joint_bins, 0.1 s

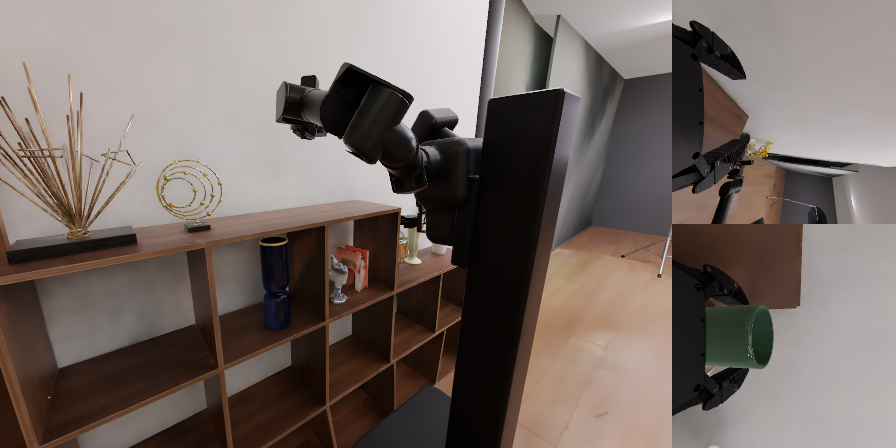R joints 26 -19 -5 -124 -19 4 10, 465 -228 289, 95 30 -4, 30 -96 0, 96. L joints 103 56 133 -133 110 21 -39, 343 247 679, 58 -79 -18, -80 -59 0, 105. Camera -498 862 614, 76 -60 -24, -62 -79 0

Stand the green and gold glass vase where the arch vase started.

128 127 128 129 128 127 127 133 128 128 128 128 128 128 128 255
